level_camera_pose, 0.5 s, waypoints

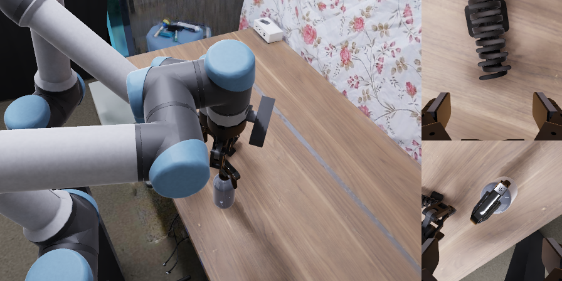R 30 590 539, 0 95 30, -29 29 -91, 85. L 5 808 734, 0 100 0, 69 0 -72, 68. Camera 887, 0 73 68, 100 0 0
R508647385500595530471529409085 L501702433500600500569500428068

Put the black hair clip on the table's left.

L513710446500600500579500438062
